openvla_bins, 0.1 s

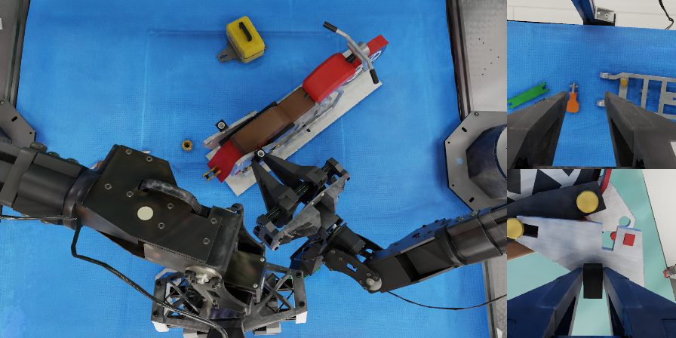R 13 -5 530, -69 -64 34, -72 52 -46, 14. L -20 180 439, 4 60 80, -100 6 0, 26. Camera 675, 4 -19 -98

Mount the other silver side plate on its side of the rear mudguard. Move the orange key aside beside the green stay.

129 127 129 128 128 128 0 128 128 128 128 128 128 106
